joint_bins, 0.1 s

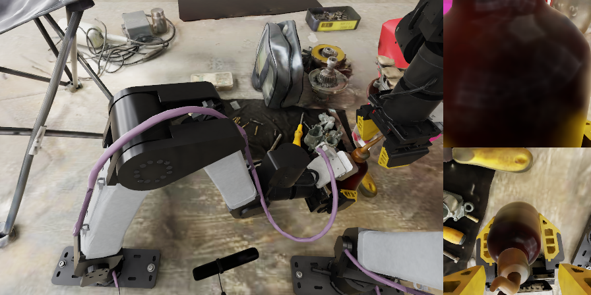R joints -10 72 72 -90 1 69, 179 -264 186, -1 -3 -100, -98 -20 1, 51. L joints -67 122 47 63 9 2, 179 -250 68, 23 -95 -20, -97 -24 -1, 62. Camera -94 -4 533, 60 3 -80, 4 -100 -1

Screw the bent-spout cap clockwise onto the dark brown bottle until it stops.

129 128 126 130 128 118 141 128 128 128 128 128 128 56
